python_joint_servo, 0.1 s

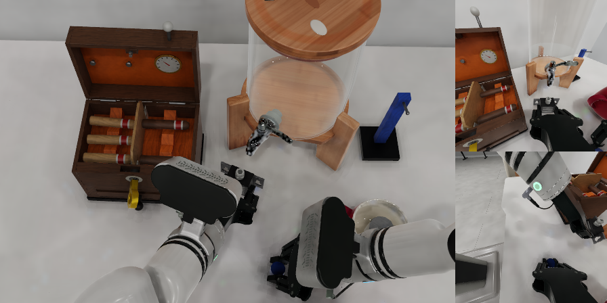R joints 17 99 -124 -85 66 54 -53, 282 -75 18, 12 52 -85, 97 -23 0, 20. L joints -25 -121 144 85 15 -49 -56, 396 -17 61, 67 -33 -66, -45 -89 0, 36. Camera 111 6 768, 44 -2 -90, -4 -100 0
right.servo_j([0.299, 1.725, -2.169, -1.483, 1.158, 0.939, -0.921])
right.gripper.move(0.020)
left.servo_j([-0.430, -2.112, 2.510, 1.479, 0.267, -0.848, -0.984])
left.gripper.move(0.036)

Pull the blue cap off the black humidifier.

right.servo_j([0.295, 1.725, -2.168, -1.467, 1.182, 0.933, -0.948])
right.gripper.move(0.034)
left.servo_j([-0.542, -2.137, 2.480, 1.372, 0.227, -0.818, -1.035])
left.gripper.move(0.015)
